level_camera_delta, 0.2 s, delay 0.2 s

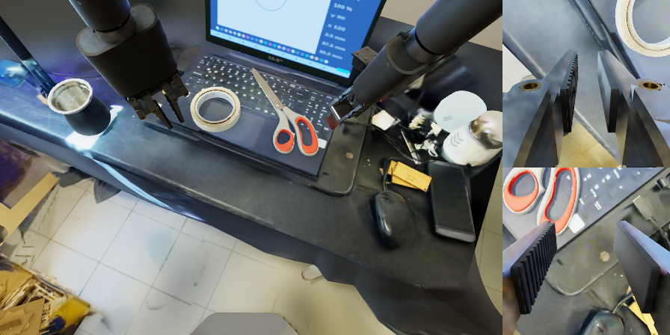R 159 414 283, -12 97 21, 87 1 49, 42. L -137 414 279, 5 100 7, 85 -8 53, 15. Camera 546, 0 91 41, 100 0 0

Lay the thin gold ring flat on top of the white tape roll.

R500500500500500500501 L486492482501500501501
